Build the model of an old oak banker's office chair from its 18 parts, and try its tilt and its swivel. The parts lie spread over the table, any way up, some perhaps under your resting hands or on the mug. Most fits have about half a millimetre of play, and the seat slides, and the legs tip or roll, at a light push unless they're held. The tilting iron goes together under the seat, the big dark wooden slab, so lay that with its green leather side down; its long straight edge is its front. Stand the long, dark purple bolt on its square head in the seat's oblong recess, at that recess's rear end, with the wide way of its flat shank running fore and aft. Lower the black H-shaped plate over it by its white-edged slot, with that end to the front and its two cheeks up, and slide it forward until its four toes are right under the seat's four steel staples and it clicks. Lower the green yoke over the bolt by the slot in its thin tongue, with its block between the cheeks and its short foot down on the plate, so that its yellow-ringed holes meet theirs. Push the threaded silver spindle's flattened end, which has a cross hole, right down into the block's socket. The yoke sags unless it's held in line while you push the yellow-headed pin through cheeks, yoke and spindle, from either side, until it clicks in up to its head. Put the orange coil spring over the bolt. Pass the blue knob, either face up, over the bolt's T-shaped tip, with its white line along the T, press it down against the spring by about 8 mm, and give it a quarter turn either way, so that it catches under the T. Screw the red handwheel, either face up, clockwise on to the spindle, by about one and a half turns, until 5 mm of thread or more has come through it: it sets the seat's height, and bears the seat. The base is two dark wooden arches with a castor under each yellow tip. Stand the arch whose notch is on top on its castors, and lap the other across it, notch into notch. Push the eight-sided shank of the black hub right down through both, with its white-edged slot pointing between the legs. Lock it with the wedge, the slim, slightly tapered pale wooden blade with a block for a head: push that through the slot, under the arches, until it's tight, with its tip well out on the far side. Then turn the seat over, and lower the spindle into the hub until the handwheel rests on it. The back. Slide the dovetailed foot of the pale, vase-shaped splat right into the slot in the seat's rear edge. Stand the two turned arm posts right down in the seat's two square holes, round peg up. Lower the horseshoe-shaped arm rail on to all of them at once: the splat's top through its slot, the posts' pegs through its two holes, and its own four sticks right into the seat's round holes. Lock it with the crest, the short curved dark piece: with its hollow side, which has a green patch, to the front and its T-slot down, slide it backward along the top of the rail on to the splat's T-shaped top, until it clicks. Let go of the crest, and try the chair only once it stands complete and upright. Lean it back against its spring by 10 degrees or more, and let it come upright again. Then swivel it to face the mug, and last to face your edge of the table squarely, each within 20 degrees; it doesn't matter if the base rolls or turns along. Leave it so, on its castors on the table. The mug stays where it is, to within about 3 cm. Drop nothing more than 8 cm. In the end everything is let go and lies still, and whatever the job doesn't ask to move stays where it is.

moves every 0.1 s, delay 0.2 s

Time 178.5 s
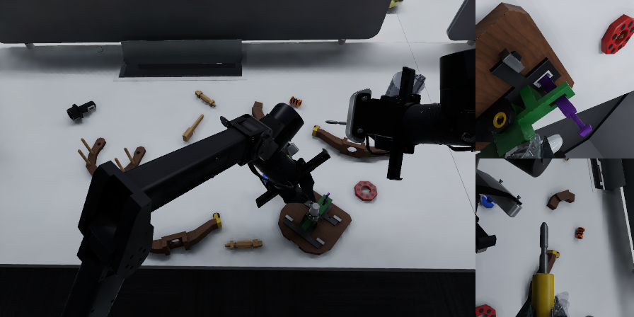C557 R551618340455571555523450583014 L536659325562577481577446532000

R496551463486516520490 L500502503
R494551464489513517490 L501502502
R493552465490511515490 L501501503
R493544472494509512490 L501501503
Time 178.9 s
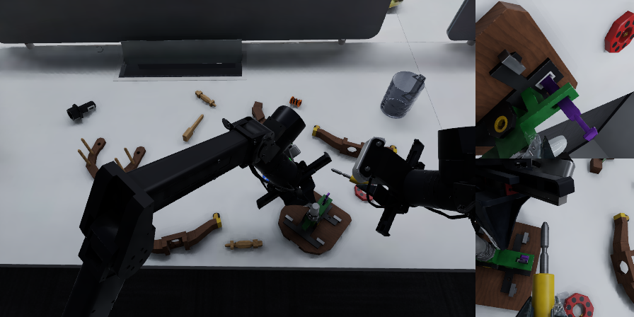C557 R553641323452573548554481582014 L536660324561577481578446531000

R493540475496507510490 L501501502
R493530481498504508490 L501501502
R493525485499502507490 L501501503
R493517489500501506490 L501501502
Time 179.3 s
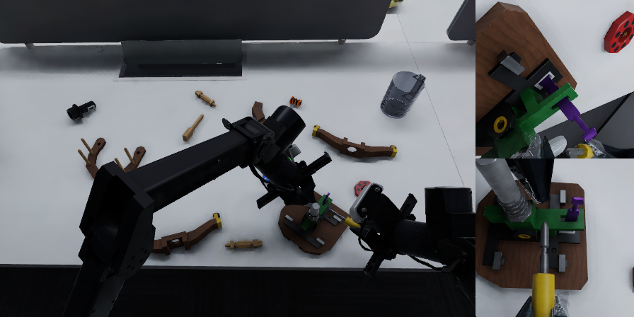C557 R552659310450573546565496576014 L536660324561577481578445530000

R494514491501500505490 L501501502
R495506496501499504490 L500501502
R495500499501499503490 L500501502
R495496501501499503490 L501501502
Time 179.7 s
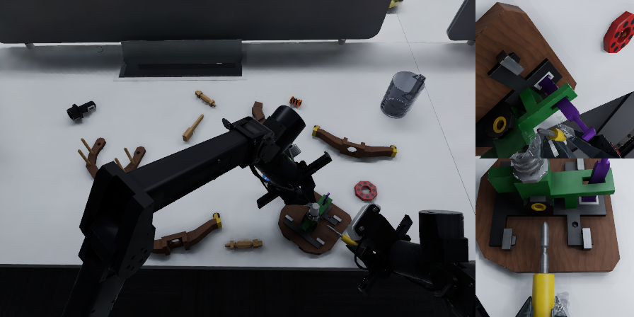C557 R552668306450573547567499574014 L536659324561577481578445530000

R495497500501499503490 L501501502
R496498500501499503490 L500501502
R496498500501498502490 L500501502
R496498500 L501501502
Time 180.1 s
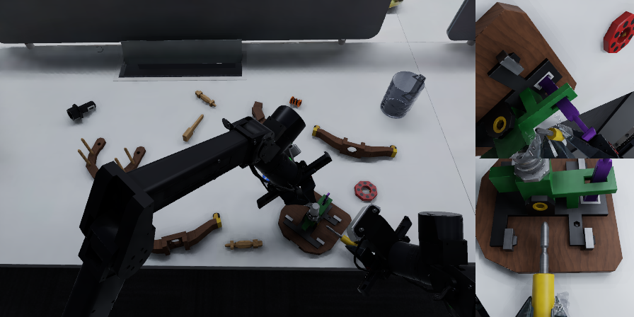C557 R552668306449572547568499574014 L536659324561577481578445530000

R496498500 L501501502
R496498500 L500501502
R496498500 L500501502
R496498500 L501501502
R496497500 L501501502
R497498500 L500501502
R498498500 L501501502
R498498500 L501501502
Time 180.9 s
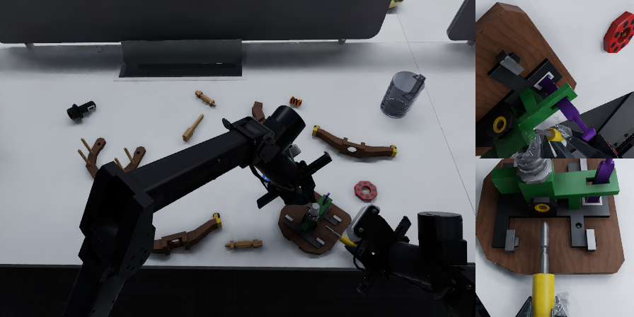C557 R551668306448572547567500574014 L536659324561577481578445530000

R498498500 L501501502
R498498500 L500501502
R498499500 L500501502
L501501502
L501501502
L501501502
L500501502
L506504502
L510506501
L511507500
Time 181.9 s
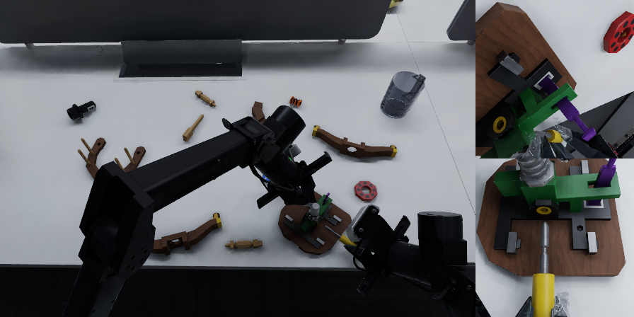C557 R551667306448571547567500574014 L536659325561577481578445530000

L509506500
L507506502
L506508503
L505508502
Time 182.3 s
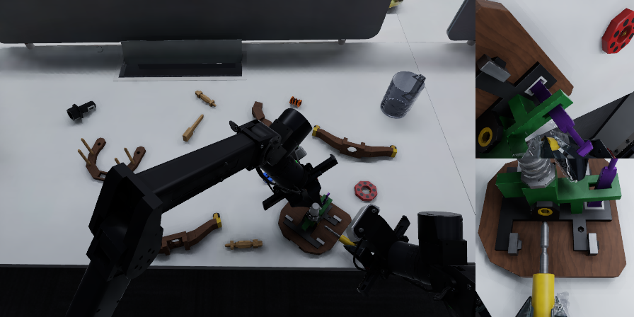C557 R550667306447571547567500575014 L539661324562576481578445529000

L503508502
L502508503
L501507503
L500507502
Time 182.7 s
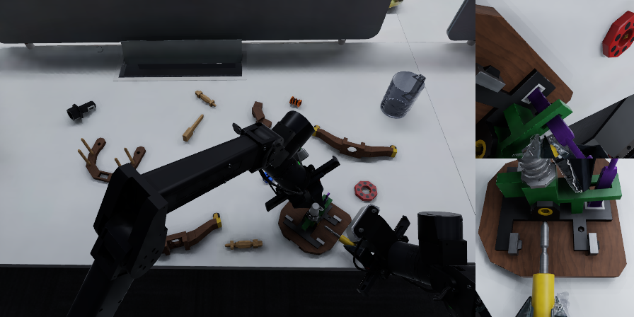C557 R550667306447571547567500575014 L541663324562576481578444529000

L500505501
L499505502
L499505501
L499505501
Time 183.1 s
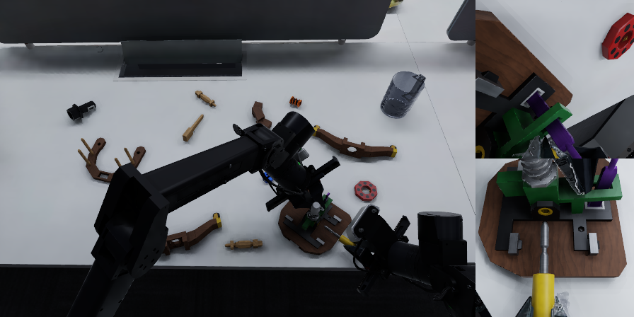C557 R550667306447571547567500575014 L541663324562576481577444529000

L499505501
L499505501
L499505501
L499505501
L499505501
L499505501
L499505501
L499506501
L499507501
L499506501
L498506500
